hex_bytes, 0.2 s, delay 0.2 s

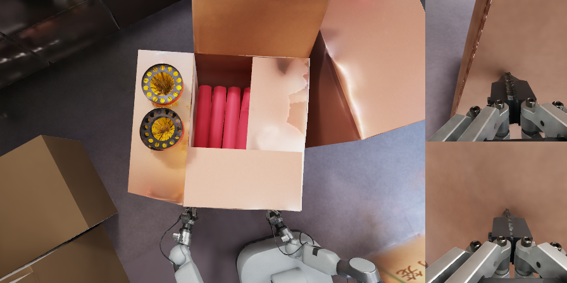R 308 1410 -234, -43 31 85, 79 -33 52, 0. L -97 1330 -213, 22 47 85, 92 -38 -3, 0. Camera 1794, 0 100 8, 100 0 0

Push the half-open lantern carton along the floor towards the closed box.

83580D8267F382A80EFFF86380B8167EE82A80EFFF
